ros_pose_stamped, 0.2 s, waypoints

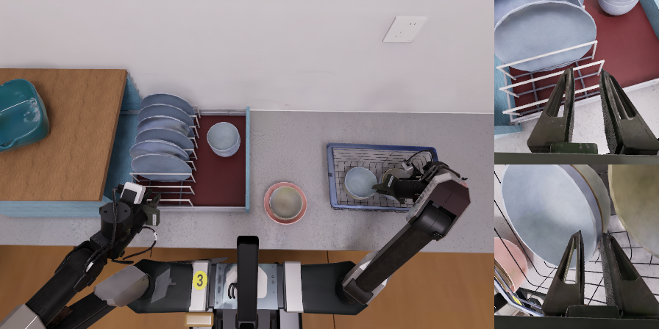R 309 -452 84, 27 45 -85, -41 -75 -52, 13. L 222 253 271, 80 -24 -55, -29 -96 0, 20. Camera 5 -1 1025, 38 0 -92, 1 -100 1
right_pose: {position: {x: 0.3093, y: -0.4524, z: 0.0838}, orientation: {x: -0.931, y: 0.242, z: -0.076, w: 0.261}}
right_gripper: {position: 0.0133}
left_pose: {position: {x: 0.2222, y: 0.2528, z: 0.2712}, orientation: {x: 0.871, y: -0.129, z: 0.469, w: 0.067}}
left_gripper: {position: 0.0195}

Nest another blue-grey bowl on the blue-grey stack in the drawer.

right_pose: {position: {x: 0.3093, y: -0.4520, z: 0.0821}, orientation: {x: -0.932, y: 0.241, z: -0.074, w: 0.262}}
right_gripper: {position: 0.0000}
left_pose: {position: {x: 0.2223, y: 0.2528, z: 0.2716}, orientation: {x: 0.870, y: -0.129, z: 0.471, w: 0.069}}
left_gripper: {position: 0.0203}
